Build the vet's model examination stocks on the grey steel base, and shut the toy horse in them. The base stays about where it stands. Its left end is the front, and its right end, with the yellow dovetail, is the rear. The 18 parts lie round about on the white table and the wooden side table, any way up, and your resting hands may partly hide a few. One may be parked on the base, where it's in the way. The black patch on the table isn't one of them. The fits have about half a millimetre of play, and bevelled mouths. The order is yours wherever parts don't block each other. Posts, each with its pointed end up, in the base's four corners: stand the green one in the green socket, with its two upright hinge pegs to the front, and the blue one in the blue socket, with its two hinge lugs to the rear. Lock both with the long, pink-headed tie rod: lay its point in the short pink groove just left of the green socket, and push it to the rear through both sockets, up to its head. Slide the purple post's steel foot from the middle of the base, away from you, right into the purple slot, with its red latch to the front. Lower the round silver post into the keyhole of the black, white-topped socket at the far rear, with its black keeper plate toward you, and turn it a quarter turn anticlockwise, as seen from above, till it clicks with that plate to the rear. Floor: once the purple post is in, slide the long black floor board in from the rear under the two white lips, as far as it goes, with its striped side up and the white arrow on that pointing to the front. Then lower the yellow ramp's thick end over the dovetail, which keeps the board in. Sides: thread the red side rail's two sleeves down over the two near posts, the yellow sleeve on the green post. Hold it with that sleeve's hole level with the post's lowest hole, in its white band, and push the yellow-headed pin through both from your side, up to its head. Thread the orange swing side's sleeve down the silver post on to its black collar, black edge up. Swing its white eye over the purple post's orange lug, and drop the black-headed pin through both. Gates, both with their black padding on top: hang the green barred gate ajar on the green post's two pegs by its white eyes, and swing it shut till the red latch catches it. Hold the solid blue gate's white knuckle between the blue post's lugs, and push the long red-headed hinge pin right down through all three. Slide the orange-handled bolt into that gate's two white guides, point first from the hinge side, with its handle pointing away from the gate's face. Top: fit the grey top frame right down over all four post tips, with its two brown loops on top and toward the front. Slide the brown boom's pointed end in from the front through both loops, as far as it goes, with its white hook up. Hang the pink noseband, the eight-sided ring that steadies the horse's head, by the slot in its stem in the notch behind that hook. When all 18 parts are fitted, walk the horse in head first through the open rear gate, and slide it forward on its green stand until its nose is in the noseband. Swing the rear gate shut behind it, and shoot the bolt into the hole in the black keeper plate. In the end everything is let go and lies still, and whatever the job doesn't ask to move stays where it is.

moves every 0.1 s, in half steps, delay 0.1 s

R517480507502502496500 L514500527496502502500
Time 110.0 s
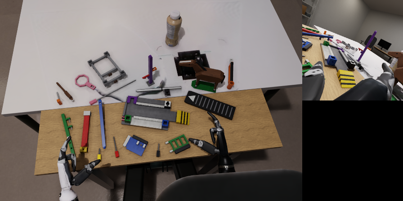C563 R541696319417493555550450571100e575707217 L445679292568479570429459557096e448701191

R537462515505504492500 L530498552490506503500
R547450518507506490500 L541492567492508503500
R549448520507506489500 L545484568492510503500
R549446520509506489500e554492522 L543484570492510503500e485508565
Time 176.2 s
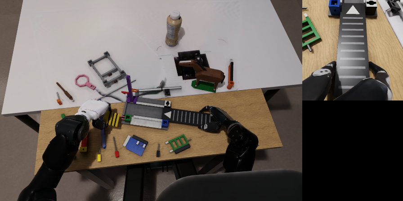C563 R546715332436577509512498599058e558702251 L457699328523597495513502599051e417680254

R486498503
R486498503
R484496505
R484498505
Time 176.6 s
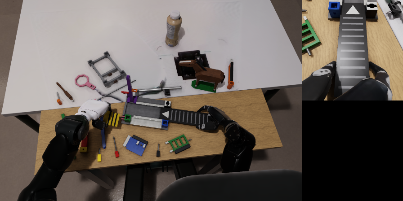C563 R544715332436577509511498599058e556702251 L457699328523597495513502599051e417680254

R486498503
R492498501
R496498502
hold
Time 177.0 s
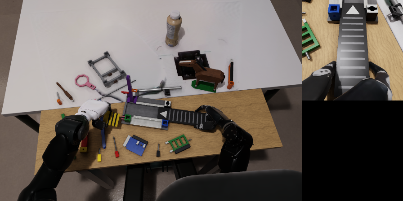C563 R542715333436577509511498599058e555702251 L457699328523597495513502599051e417680254

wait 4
R500498500500500498525
R500500500500500498525
R500500500500500500519
R502500500500500500505
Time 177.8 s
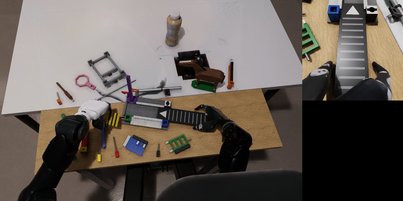C563 R542715333437577509511498599073e555702251 L457699328523597495513502599051e417680254

hold
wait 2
R508488499
R514474497
R516464499
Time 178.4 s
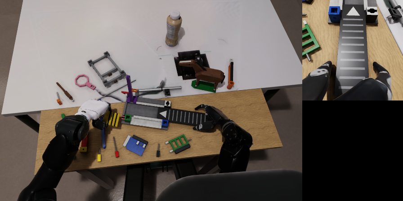C563 R542712332436576508511498599073e557702252 L457699328523597495513502599051e417680254

R520462500
R514476501
R514494499
R506502498
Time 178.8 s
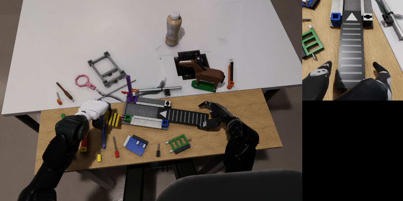C563 R545707333437577510512497599073e561702254 L457699328523597495513502599051e417680254

hold
R498502496
R498502496
R500502498
hold
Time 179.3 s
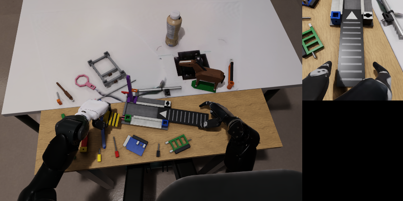C563 R545707332436577509510497599073e563702254 L457699328523597495513502599051e417680254

hold
R500486502508490497500
R500470504516480495500
R506470506521474492500
R505478508519474489500
R509494517517474491474e543494515
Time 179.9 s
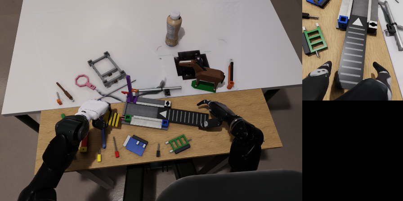C563 R543703332437578506491485598069e568701255 L457699328523597495513502599051e417680254

R508504525516472495474
R526516526514474499490
R542522527514476503500e589484511
R558524523509486509500e596484502
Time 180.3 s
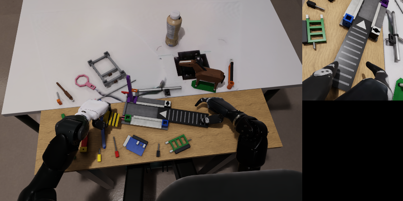C563 R545704337433574502473473593050e579700257 L457699328523597495513502599051e417680254

R569526515506494506500
R561524511504498506500
R539514509
R526514504504502504500e541492489
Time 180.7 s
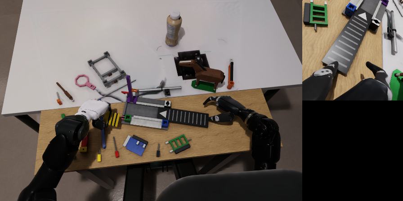C563 R553708338429570502472469591050e590698256 L457699328523597495513502599051e417680254

R518514499505502508500e539496483
R525526494502502504500
R521522494500502504500
R512516497502502506500
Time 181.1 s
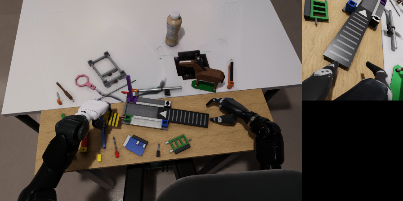C563 R556711337426567503474467591050e593698254 L457699328523597495513502599051e417680254

R512512499504502506500
R514512499501502508500e527494488
R510508499e533492491
R514510499
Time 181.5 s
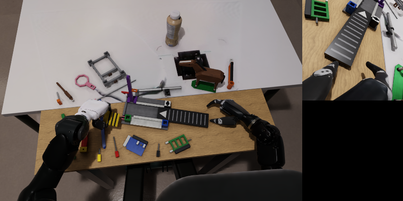C563 R557712337422563504476465590050e595698253 L457699328523597495513502599051e417680254

R510504501
R504500502
hold
hold
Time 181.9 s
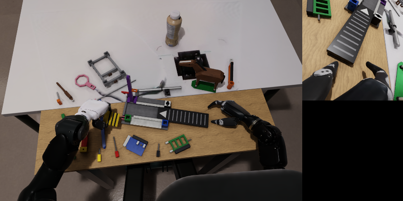C563 R558713337423564504476465591050e597697252 L457699328523597495513502599051e417680254

hold
hold
R496502502
R490502503
R486502503
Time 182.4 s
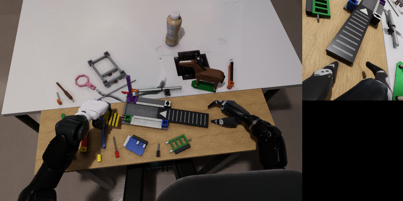C563 R558713337423563505476465591050e597697252 L457699328523597495513502599051e417680254

R486500503
R484500503e510496501
R482496505e514494501
R486496503
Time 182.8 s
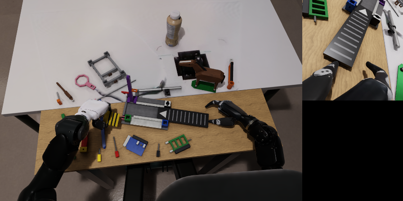C563 R555714338423563504477466591050e597697252 L457699328523597495513502599051e417680254

R488492503
R484492503
R478492504
R476494504
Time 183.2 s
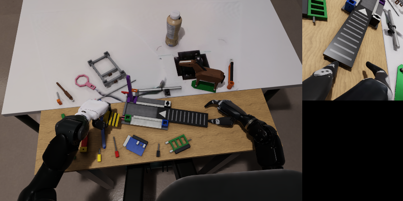C563 R554713338423564505477466591050e598696253 L457699328523597495513502599051e417680254

R472494504e502498506
R500500500500500500500
R500500500500500500500
hold
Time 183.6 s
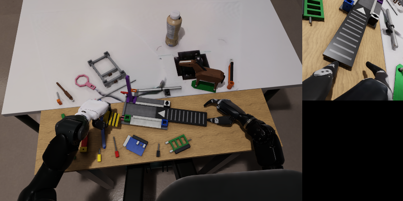C563 R554713339423564506479466592050e599696253 L457699328523597495513502599051e417680254

R496498502
R492494497502498500500
R488492495504494500500
R490492495504494500500
R488496497
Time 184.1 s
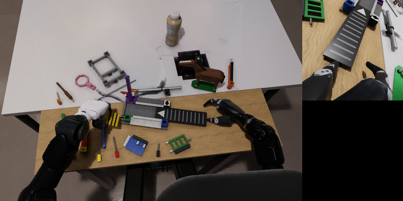C563 R553713338423564506477465591050e599696253 L457699328523597495513502599051e417680254

R484498499
R482498501
R476498500e502496504
R472498500e502496506
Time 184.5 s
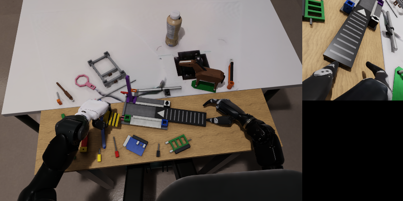C563 R552713339424564507478465591050e600696253 L457699328523597495513502599051e417680254

R500500500500500500500
R500500500
hold
hold
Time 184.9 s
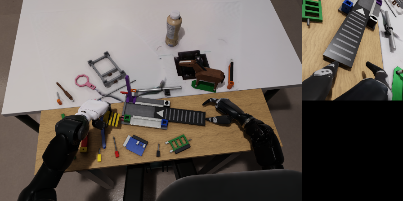C563 R552712339424564507478464591050e600695253 L457699328523597495513502599051e417680254

hold
R492498495
R489498491500496500500
R487498493
R486500497
R480500498
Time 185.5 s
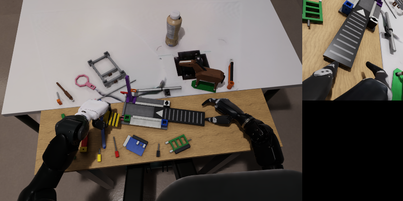C563 R551712339424564507478464591050e600695253 L457699328523597495513502599051e417680254

R480500498
R474502498e498498506
R470502498e497498508
R500500500500500500500
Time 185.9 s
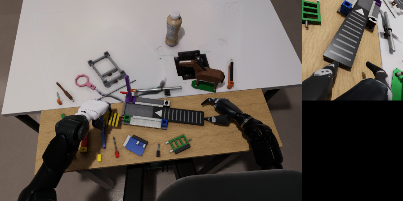C563 R551712340424564508480464591050e600695253 L457699328523597495513502599051e417680254

R500500500
hold
hold
R494502496
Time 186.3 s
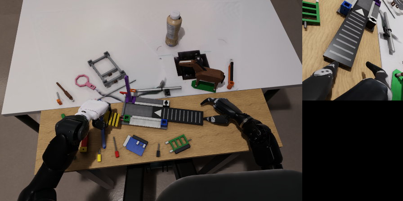C563 R550712340423564507479464591050e601695254 L457699328523597495513502599051e417680254

R489502493498496500500
R489502491498494500500
R482502495
R478502496
R476502498
R476502498
R476502500
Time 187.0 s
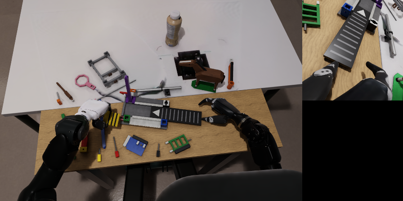C563 R548712340423564506478464591050e600695254 L457699328523597495513502599051e417680254

R472502500
R472500500
R500500500
R500500500
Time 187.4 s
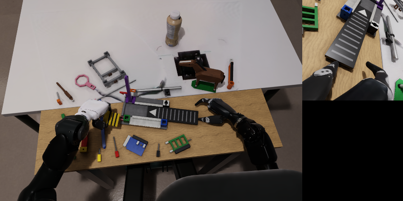C563 R544712339423564505477465591050e598696255 L457699328523597495513502599051e417680254

hold
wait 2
R496498502
R492496503
R488498505
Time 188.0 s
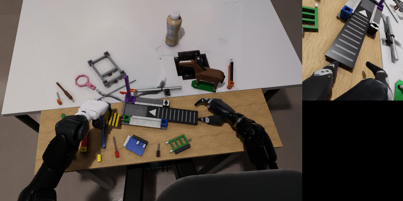C563 R544713339423564505477465591050e598696255 L457699328523597495513502599051e417680254

R482496505
R482498503
R482498503
R482498503
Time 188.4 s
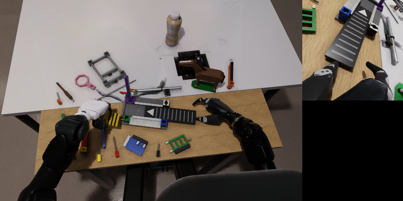C563 R541713340423564505477465591050e596696256 L457699328523597495513502599051e417680254

R480496504
R480496504
R484496503
R486496503
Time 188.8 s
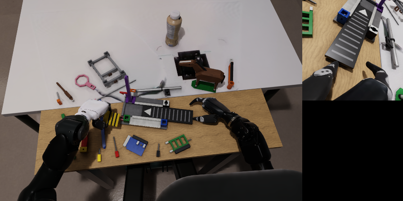C563 R539713340423564505476465591050e594696256 L457699328523597495513502599051e417680254

R484496505
R482496505
R480496504
R482496505
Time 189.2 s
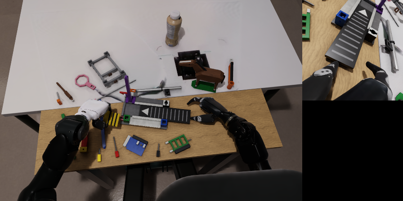C563 R536713340423564505477465591050e593697257 L457699328523597495513502599051e417680254

R486496505
R486496505
R484498505
R482498505
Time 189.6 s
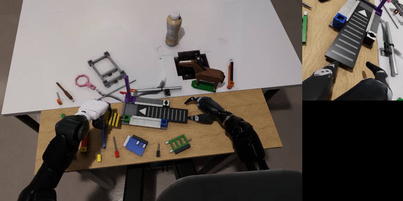C563 R533712341423564505476465591050e591697258 L457699328523597495513502599051e417680254

R482496505
R482496505
R488496503
R486496503
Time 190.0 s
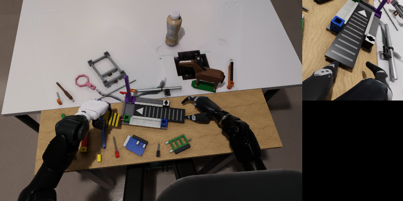C563 R531712341423564505476465591050e589697259 L457699328523597495513502599051e417680254

R486498505
R482496505
R482496505
R482496505
